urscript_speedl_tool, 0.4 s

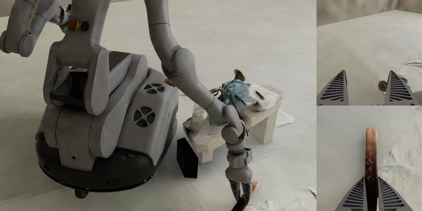R 349 1165 1193, 19 98 -9, 80 -21 -56, 31. L -377 737 1918, 23 63 74, 95 1 -30, 118. Base. Camera 1199, 0 51 86, 100 0 0

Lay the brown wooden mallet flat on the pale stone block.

speedl(in_tool([0.063, 0.061, -0.148, 0.07, 0.10, 0.05]), a=5) # right
rq_move(216) # right
speedl(in_tool([0.000, 0.000, 0.000, 0.00, 0.00, 0.00]), a=5) # left
rq_move(3) # left
set_base([0.000, 0.000, 0.000])
